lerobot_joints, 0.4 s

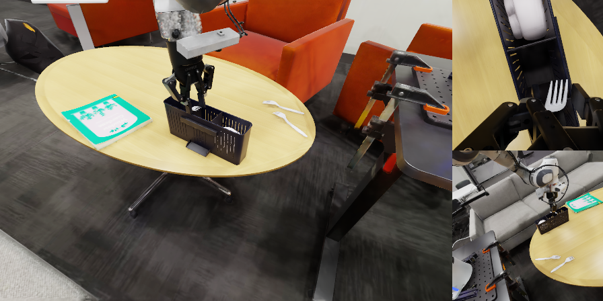R joints 17 61 -1 -80 7 133 32, 638 212 129, -15 5 -99, 36 93 -1, 39. Camera 358 622 453, 29 -65 -70, -90 -44 3
{"j1.pos": 17.5, "j2.pos": 60.7, "j3.pos": -0.7, "j4.pos": -80.4, "j5.pos": 7.4, "j6.pos": 133.3, "j7.pos": 31.7, "grip.pos": 45}

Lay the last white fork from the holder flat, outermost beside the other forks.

{"j1.pos": 17.3, "j2.pos": 60.2, "j3.pos": -0.4, "j4.pos": -81.2, "j5.pos": 7.7, "j6.pos": 133.9, "j7.pos": 31.4, "grip.pos": 0}
